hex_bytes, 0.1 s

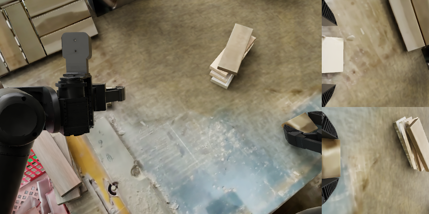R 322 657 287, -30 74 60, 90 0 44, 65. L -154 646 366, -2 82 57, 100 1 3, 94. Camera 670, 0 89 45, 100 0 0

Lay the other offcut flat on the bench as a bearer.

8008008008008008006BD7E07FC81F8077F88036BF
